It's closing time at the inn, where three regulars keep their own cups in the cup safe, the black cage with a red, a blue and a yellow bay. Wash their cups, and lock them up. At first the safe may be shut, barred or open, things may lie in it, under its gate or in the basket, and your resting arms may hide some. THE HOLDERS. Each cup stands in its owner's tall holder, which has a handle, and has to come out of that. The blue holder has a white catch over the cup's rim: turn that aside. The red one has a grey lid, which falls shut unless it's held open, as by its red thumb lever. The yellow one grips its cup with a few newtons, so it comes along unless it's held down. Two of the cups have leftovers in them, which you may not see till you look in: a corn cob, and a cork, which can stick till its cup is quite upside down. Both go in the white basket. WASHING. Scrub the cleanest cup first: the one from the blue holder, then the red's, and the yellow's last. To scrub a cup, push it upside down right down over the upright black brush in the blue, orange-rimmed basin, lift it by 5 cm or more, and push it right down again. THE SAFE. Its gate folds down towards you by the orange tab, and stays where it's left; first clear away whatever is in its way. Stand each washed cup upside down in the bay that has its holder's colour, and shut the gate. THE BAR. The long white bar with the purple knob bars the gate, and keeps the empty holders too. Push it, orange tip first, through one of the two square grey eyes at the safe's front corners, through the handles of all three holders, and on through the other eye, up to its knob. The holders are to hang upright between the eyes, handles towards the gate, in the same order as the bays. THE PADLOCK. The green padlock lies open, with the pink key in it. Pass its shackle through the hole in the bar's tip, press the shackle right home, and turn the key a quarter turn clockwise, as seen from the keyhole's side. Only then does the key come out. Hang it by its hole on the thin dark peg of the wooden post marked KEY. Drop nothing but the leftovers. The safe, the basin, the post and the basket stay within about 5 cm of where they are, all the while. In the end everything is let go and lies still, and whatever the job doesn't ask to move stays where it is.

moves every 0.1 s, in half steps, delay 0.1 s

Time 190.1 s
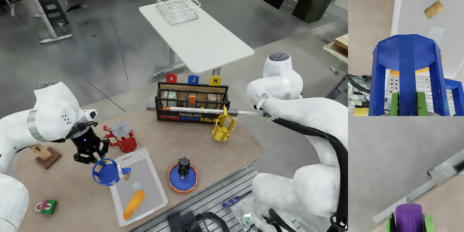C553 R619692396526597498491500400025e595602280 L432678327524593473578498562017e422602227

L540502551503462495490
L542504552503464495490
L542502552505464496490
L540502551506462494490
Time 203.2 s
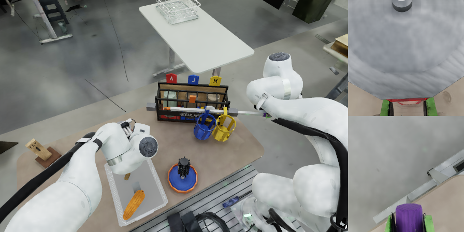C553 R619692396526597498491500400025e595602280 L445713368460579547577501564031e433608240

L495512509
L500500504500500500469
L501498503500500500469
L500500500500500500471
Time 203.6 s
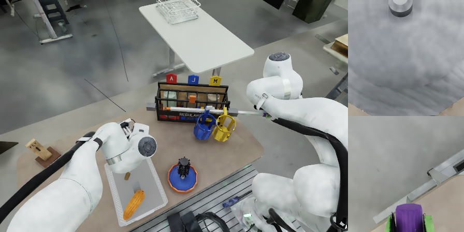C553 R619692396526597498491500400025e595602280 L445715369461579547577500564024e433608242

L500502500500500500480
L500502500500500500483
L500502500500500500483
L500494500500500500483
L500486500
L500470500
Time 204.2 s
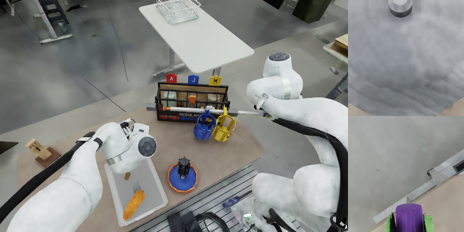C553 R619692396526597498491500400025e595602280 L445714370461579547577500564017e432608241

L498458499
L499464497
L501478498
L501492498
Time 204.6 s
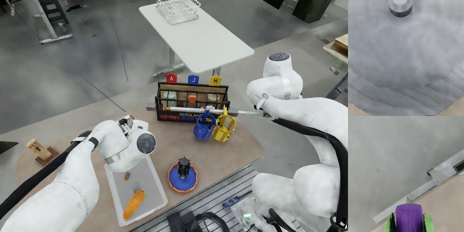C553 R619692396526597498491500400025e595602280 L445708369461579547577500564017e432607239

L500494500
L500494500
L500494500
L500496500
L500496500
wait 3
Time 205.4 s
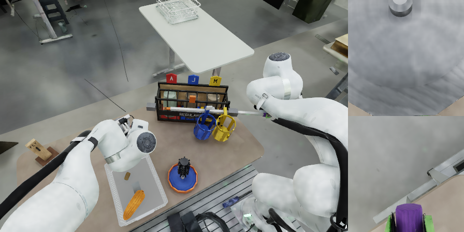C553 R619692396526597498491500400025e595602280 L445707369460579547577500564017e432607238

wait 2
L498492499497504501490
L499484497492508502490
L498468496485516503490
L499458495477522503490
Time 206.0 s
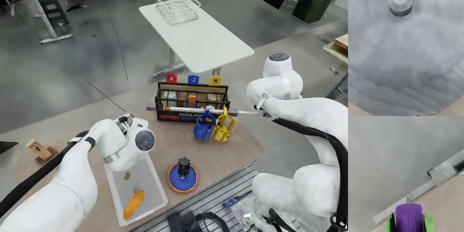C553 R619692397526597498491500400025e595602280 L445705369462580545580504560017e431606237

L499450495473526503490
L500450493472526504490
L501450494473526503490
L500452493475528504490
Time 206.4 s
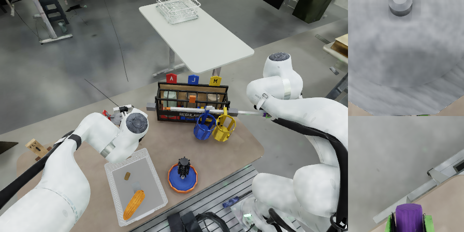C553 R619692397526597498491500400025e595602280 L444695368467587536589517542017e430605235

L502458497477528500490
L508466498480528498490
L518480501487532490490
L523490504492532486490
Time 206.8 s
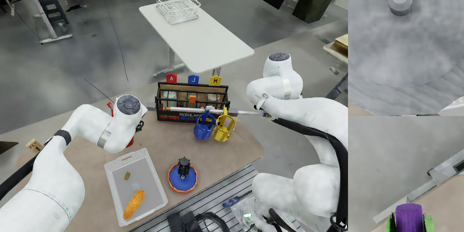C553 R619692397526597498491500400025e595602280 L446686367476593528597520515017e429605234

L523498504494532483490
L526498503494534483490
L528496504495534481490
L528496504495532481490
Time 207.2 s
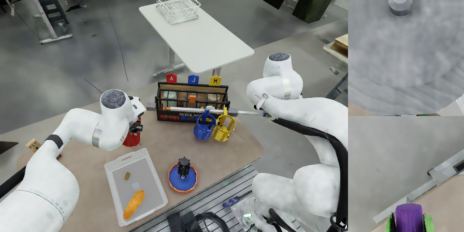C553 R619692397526597498491500400025e595602280 L452685367496596527599508489017e428604234

L528496504495532481490
L528498507495534481490
L526500511498534483490
L523500511502532485490
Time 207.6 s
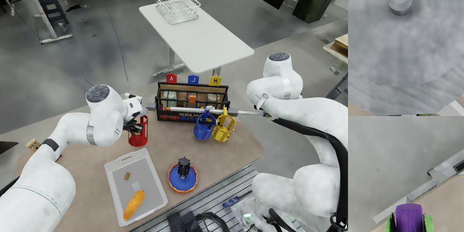C553 R619692397526597498491500400025e595602280 L458684368515596523593494464017e428605235

L523506511508532486490
L521510515514532487490
L520514517518532489490
L521514515518532489490
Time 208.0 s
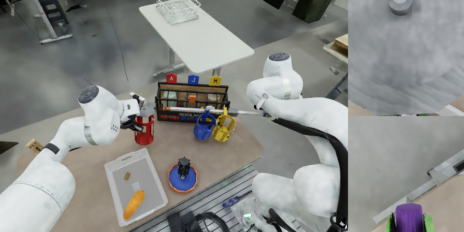C553 R619692397526597498491500400025e595602280 L462686370527593525582491444017e427606237

L522510518516532488490
L519512518516532488490
L518512517516530488490
L517510515515526490490
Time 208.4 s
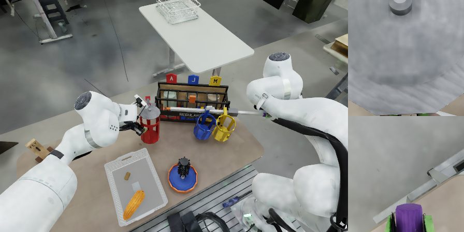C553 R619692397526597498491500400025e595602280 L467688373543586527563494422017e426607239

L512506512511518493490
L510506510508516493490
L510506510508516493490
L510508510508516493490
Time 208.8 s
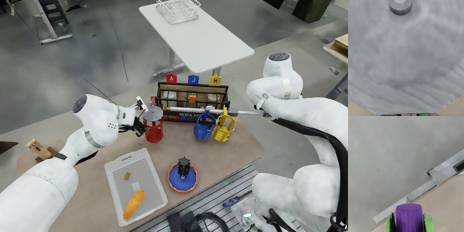C553 R619692397526597498491500400025e595602280 L470689374551582527550497414017e426608242

L507504508506512497490
L508504507505510496490
L508504507505510496490
L503504506502506497490
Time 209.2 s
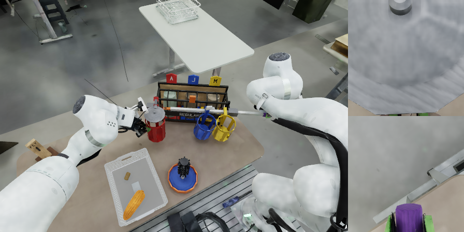C553 R619692397526597498491500400025e595602280 L472690375555580526543500410017e425609244

L500502504
hold
hold
L497502501
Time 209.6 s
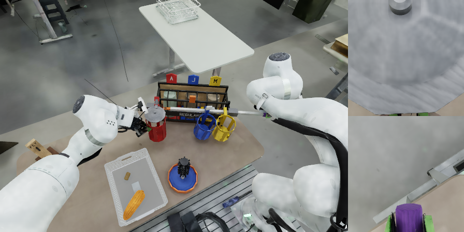C553 R619692397526597498491500400025e595602280 L472690376556579525542500409017e425609245

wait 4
L500504507
L503504515
L506506529
L506506534501500498490
L506506526
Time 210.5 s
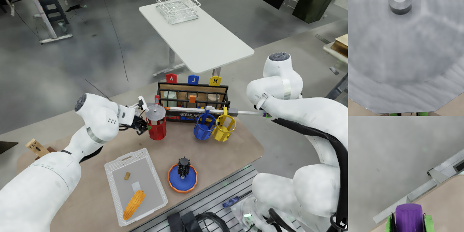C553 R619692397526597498491500400025e595602280 L473692381556579526542500409017e425611248

R500502500 L504506521
L506502517
L506504517
L504504514
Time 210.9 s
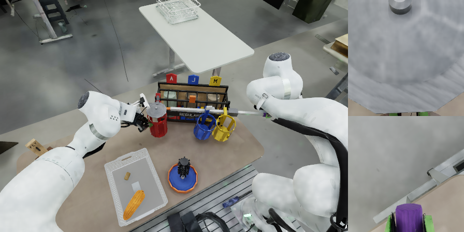C553 R619692396526597498491500400025e595602281 L474693384557578526542500409017e425614252

L502502513501500498490
R500502500 L505502512
R500504500 L507502511
L507500508
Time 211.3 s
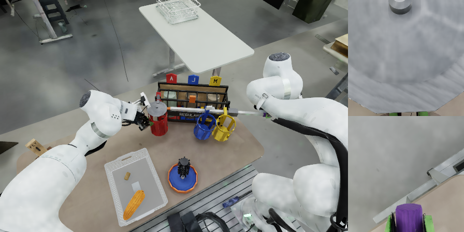C553 R619692396526597497491500400025e595602281 L474694387557578526542500409017e425615254

L504500505
hold
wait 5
R493500500
R488500500
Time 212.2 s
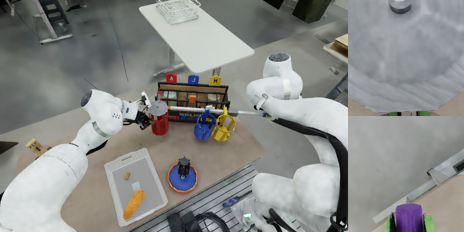C553 R619692396526597498491500400025e595602281 L475694387557578526542500409017e425616255

R486500501
R484498500
R481498501
R478498501
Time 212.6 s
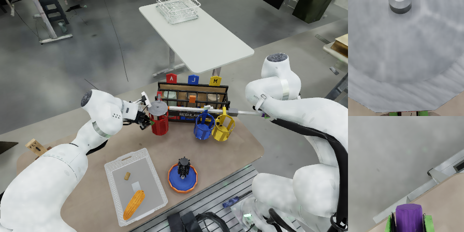C553 R617692397526596498491500400025e595602281 L475694387557578526542500409017e425616255

R481498501
R481500501
R483500502
R481500501
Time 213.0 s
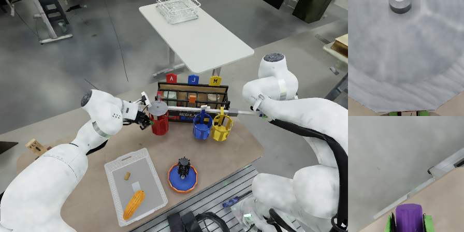C553 R615692397526596498491500400025e595602281 L475694387557578526542500409017e425616255

R478500501
R478500501
R480500502
R481500501
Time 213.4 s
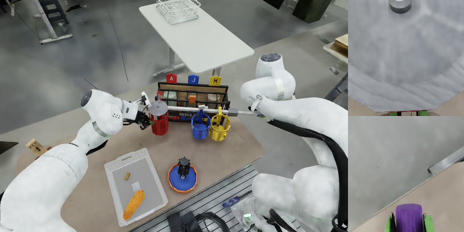C553 R612692397526596498491500400025e595602281 L475694387557578526542500409017e425616255

R481500501
R481500501
R480500502
R481500501
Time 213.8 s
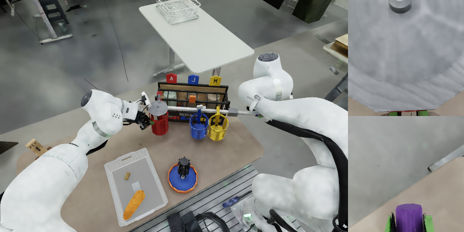C553 R610692397526596498491500400025e595602281 L475694387557578526542500409017e425616255

R481500501
R481502501
R480502502
R476502502
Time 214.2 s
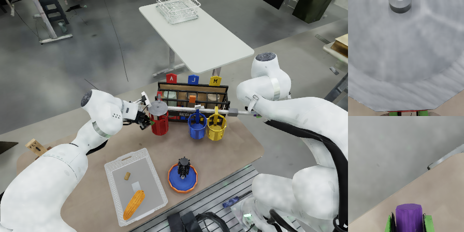C553 R608692397527596498491500400025e595602281 L475694387557578526542500409017e425616255

R473502503
R473502503
R476502505
R479504504
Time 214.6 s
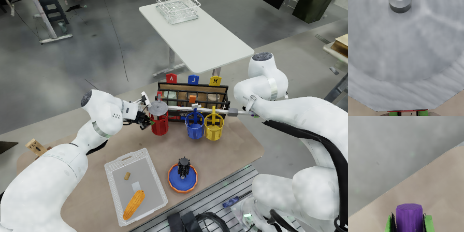C553 R604692397527596498491500400025e595602281 L475694387557578526542500409017e425616255

R482504503
R477502503
R477502503
R479502504
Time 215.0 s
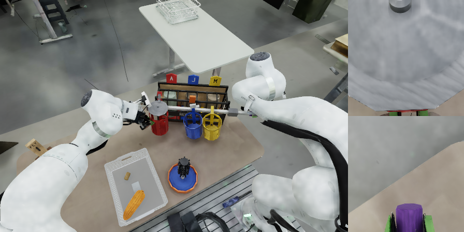C553 R602692398527596498491500400025e595602282 L475694387557578526542500409017e425616255

R479504504
R479504504 L500502500
R477504503 L501504498
R477504503 L503506499
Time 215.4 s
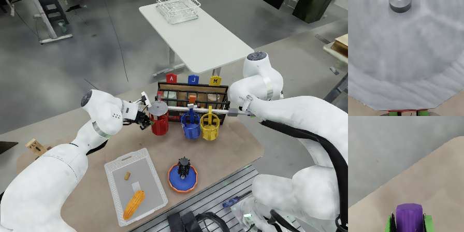C553 R599692398527596498491500400025e594602282 L475694387557578526542500409017e425616255

R477504503 L504508500
R479504504 L504508500
R479504504 L504510500
R500500500 L500500500
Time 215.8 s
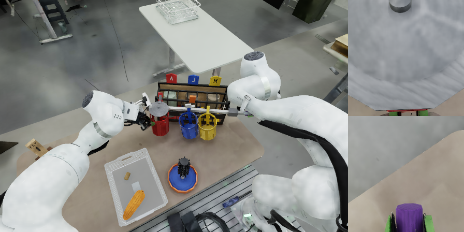C553 R597692398527596498491500400025e594602283 L476695387557578526542500409017e425616256

R500500500 L500500500
hold
hold
hold
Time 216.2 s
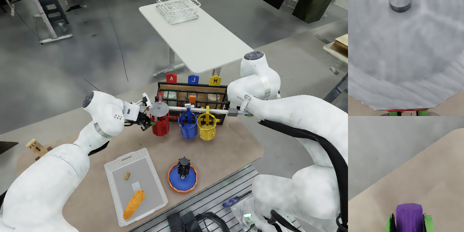C553 R597692398526597498491500400025e594602283 L476696387557578526542500409017e426616256

hold
R496498500
R490498501 L501500498
R488498500
R483498502 L500502500
R483498502 L502504501
R485498503 L502504501
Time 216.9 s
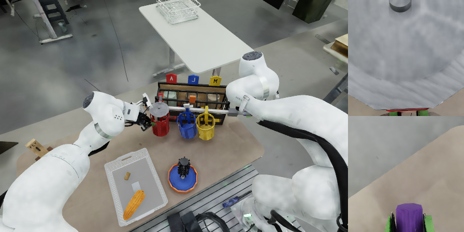C553 R595692398526597498491500400025e594602283 L476696387557578526542500409017e426616255

R485498503 L503504499
R485498503 L502506501
R485498503 L502504501
R485498503 L503504502
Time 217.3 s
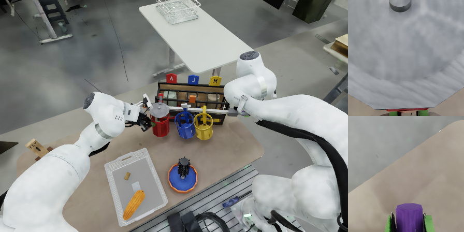C553 R592692398526597498491500400025e594602284 L476697387557578526542500409017e426616256

R484498504 L504504500
R485498503 L504506500
R485498503 L502506501
R485498503 L502504501
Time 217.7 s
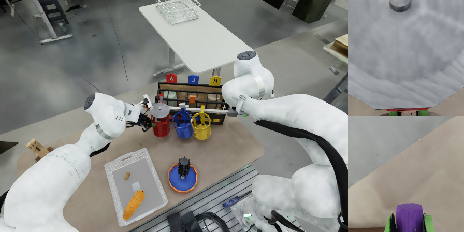C553 R590692399526597498491500400025e594602284 L477697387557578526542500409017e426616256

R485498503 L503504502
R485498503 L503504502
R485498503 L502504501
R485498503
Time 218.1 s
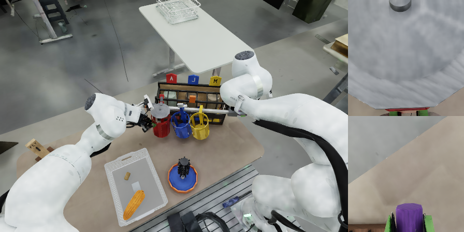C553 R588692399526597498491500400025e594602285 L477698387557578526542500409017e426616256

R490498501
R495498501
R495498501
R495498501
R495498501
R495498501
R495498501
R495498501
R495498501500500500526 L501500503500500500514
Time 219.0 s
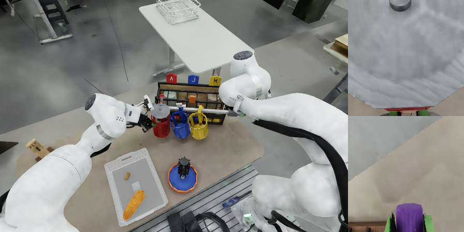C553 R587692399526596498491500400025e594602285 L477698387557578526542500409017e426616256

R495498501500500500526 L499500502500500500514
R495498501500500500526 L500500500500500500514
R498494503501500498518 L499500497500500500508
R496478502501500498510 L490488494
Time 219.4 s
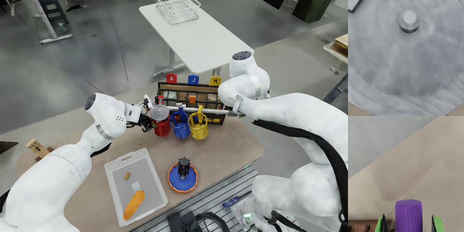C553 R586692399526597498491500400049e594602285 L477698387557578526542500409031e426616255

R493464500 L481474489
R479446500499494497472 L467466481497496501523
R470438499499488497472 L460468474496492500523
R470444499499490497475 L463476476496492500521
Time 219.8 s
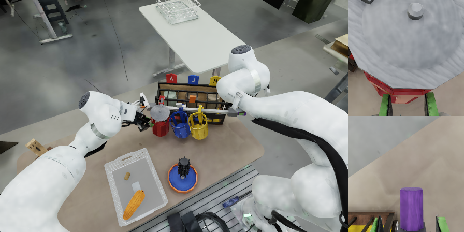C553 R583684400527596499494500400043e594602285 L472692385557578527544499410037e425614252

R468448500499484495484 L467488474491488499513
R460450502500476493493 L465500473488482497500
R452450502500478493500 L462504471489482498500
R457450503497478494500 L461502468489480498500
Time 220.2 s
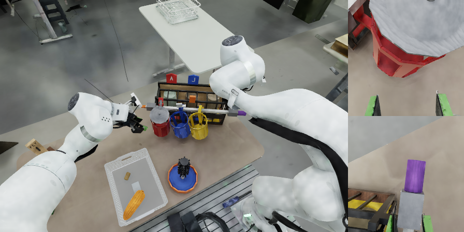C553 R575673400530595503508500400022e594602285 L465690380555579528553493416054e424610247

R458450505497474494500 L463504469487478499500
R456452504500476493500 L466508471487480499500
R450456499500474493500 L460508470487478499500
R444462500498472496500 L454508464485474498500
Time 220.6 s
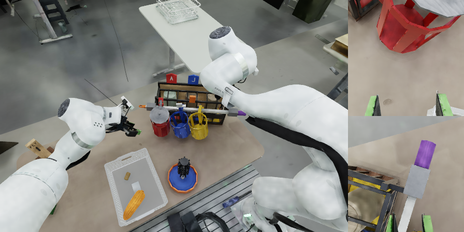C553 R563662400534594509529498404022e594601288 L456691374552581529567483428054e423607240

R459472504498482499500 L463506469489480498500
R457484503498482499500 L463506469488478500500
R442494501497474501500 L456510465483472497500
R425496498496472502500 L441510454482470499500
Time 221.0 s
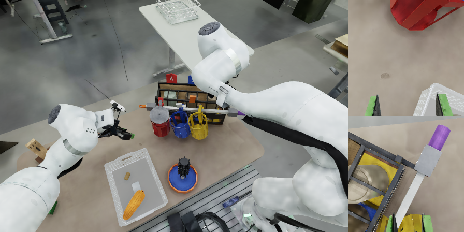C553 R552658400532594513545497411022e594601291 L447693367548583530579475444054e422604234

R431496499496472502500 L442508452480470498500
R433498500495474504500 L447508455480468498500
R431498499496474502500 L446508457480468498500
R431496499496472502500 L443508455482470499500
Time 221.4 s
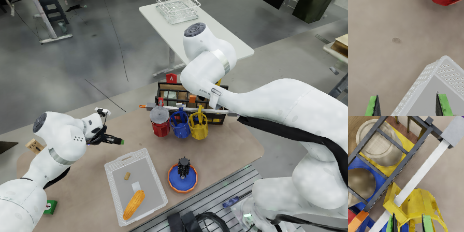C553 R539658400527595515560496420022e593601295 L437694359544585529588467465054e422602228

R430496501498472503500 L446508454482470499500
R432496502497474505500 L446510454480470498500
R433496500496474502500 L446510454480470498500
R430496501496474502500 L445508456480468498500
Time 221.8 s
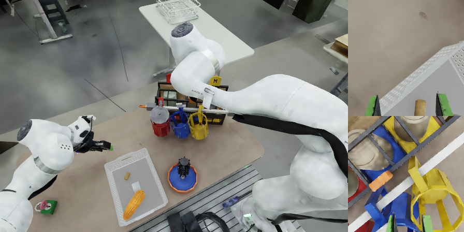C553 R524658400521596518575496434022e592601301 L425696350539588527592462491054e421601222

R431498499496474502500 L447508455480468498500
R431496499496472502500 L447508453480470498500
R431496499498472503500 L444508453480470498500
R430496501498474503500 L445508456482470499500
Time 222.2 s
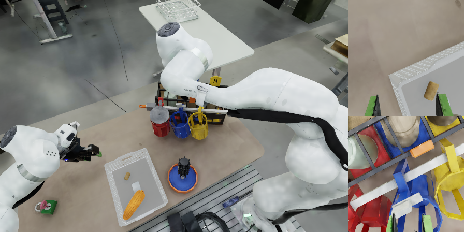C553 R507658399514597518589496454022e590603312 L412698340535591523589460522054e421600217

R433496500496474502500 L447508455482470499500
R430496501496474502500 L447508455480468498500
R430496501495474504500 L446508454480468498500
R431496499496472502500 L445508456480470498500
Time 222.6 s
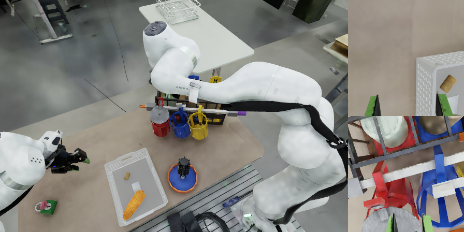C553 R492658399507598518596498472022e587606322 L401699332532593519579463548054e420600214

R432494497496472502500 L447510455480470498500
R434502501498474503500e464526537 L446508454480470498500
R439508506499476502500e463528532 L446506454480470498500
R445524512500478500500 L446506454480470498500
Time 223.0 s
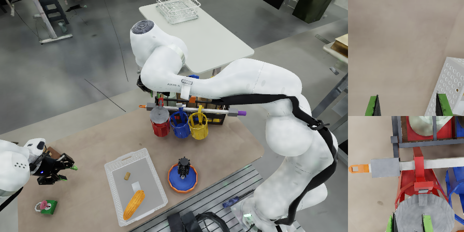C553 R480658399502599516599500490022e581611331 L391701324531594514567468567054e419600213

R447536515500478500500 L446508457480470498500
R453544521501478498500 L446508457480468498500
R451542520503480499500 L445508459480468498500
R452540516503480499500 L444508458480470498500
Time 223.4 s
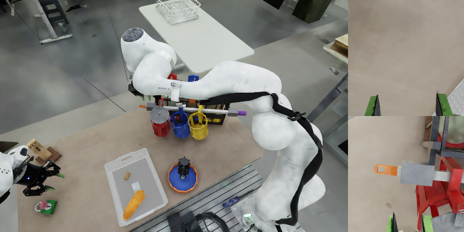C553 R467668402499599516600499508022e574618338 L378703314531595508545478587054e418600213

R455540518502480501500 L445508459479470497500
R469526514502486501500 L447508460480470498500
R482514508503492499500 L454506464483474497500
R491502504 L468504472488482497500
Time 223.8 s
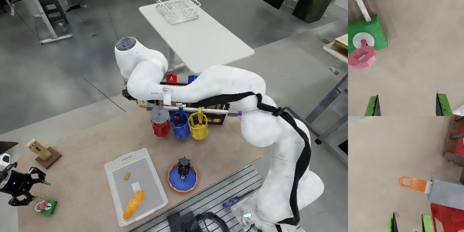C553 R461675404497599517598499518022e569623342 L367704306532595503524489597054e415600215

R495498501 L473504479489486498500
L475504483491488499500
L478504482491490499500
L481502484493490500500
